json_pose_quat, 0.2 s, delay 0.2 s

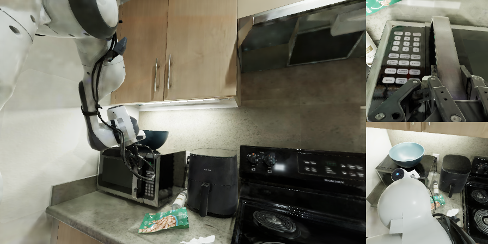R 609 200 197, 50 1 -87, -2 100 0, 33. Camera -25 -306 391, 92 38 8, 37 -93 4
{"arm": {"position": [0.609, 0.200, 0.197], "rotation": [0.259, -0.009, 0.966, 0.004], "gripper": 0.033}}

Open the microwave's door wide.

{"arm": {"position": [0.536, 0.226, 0.200], "rotation": [0.243, 0.061, 0.968, -0.017], "gripper": 0.000}}
